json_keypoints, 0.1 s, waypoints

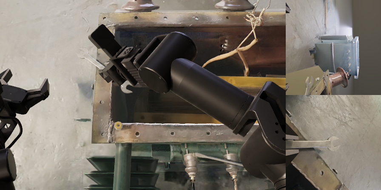R 590 124 215, 39 48 -79, 77 -63 0, 18. L 568 336 237, 93 -26 -25, -27 -96 1, 107. Camera 183 18 1007, 38 0 -93, 0 -100 0
{"right": {"points": [543.4, 66.1, 309.9, 575.3, 135.5, 215.4, 604.6, 111.6, 215.3]}, "left": {"points": [455.8, 366.8, 267.0, 550.8, 274.6, 237.3, 584.6, 396.6, 236.6]}}

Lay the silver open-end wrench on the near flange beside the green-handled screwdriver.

{"right": {"points": [537.1, 66.1, 330.9, 576.6, 129.5, 236.4, 592.0, 116.7, 236.5]}}
